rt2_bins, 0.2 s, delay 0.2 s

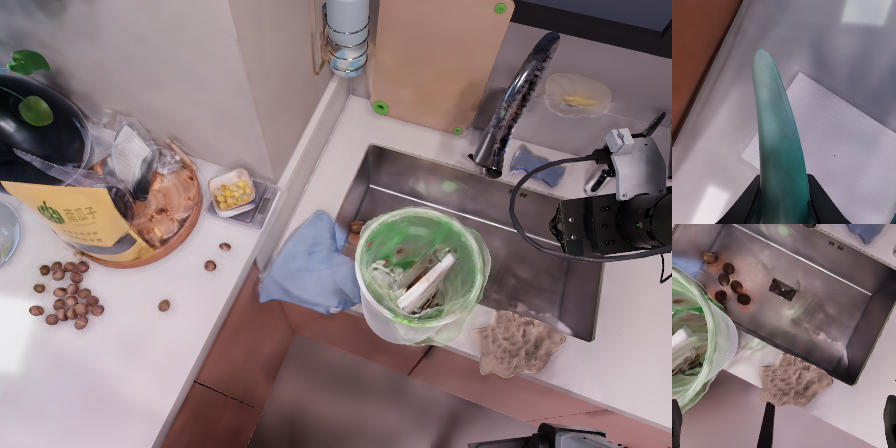R 283 -295 315, 45 -1 -89, 2 -100 2, 98. L 6 833 86, 2 49 -87, 100 -3 1, 19. Camera 54 56 842, 45 -3 -89, -10 -99 -2

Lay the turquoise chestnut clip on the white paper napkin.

0 128 128 128 128 128 128 0 127 132 126 128 128 133 236
